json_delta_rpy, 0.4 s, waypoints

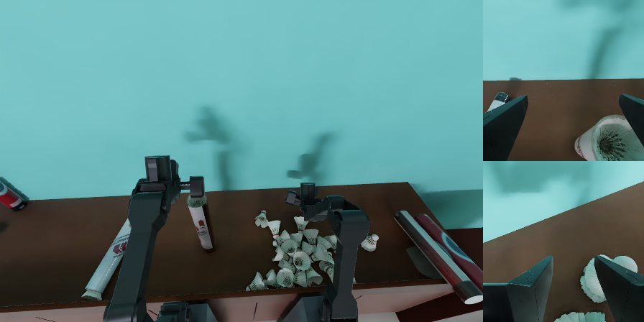R 471 -286 128, 69 -28 -67, -41 -91 -4, 40. L 351 237 443, 77 3 -64, 1 -100 -2, 86. Camera -89 48 983, 70 -3 -71, -5 -100 -1

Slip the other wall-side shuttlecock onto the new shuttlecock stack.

{"right": {"position": {"x": 40.1, "y": 92.7, "z": -52.0}, "rotation": {"roll": 17.3, "pitch": 20.2, "yaw": 10.9}, "grip": 0.47}, "left": {"position": {"x": 0.1, "y": 0.0, "z": -0.1}, "rotation": {"roll": 0.0, "pitch": -0.1, "yaw": 0.0}}}
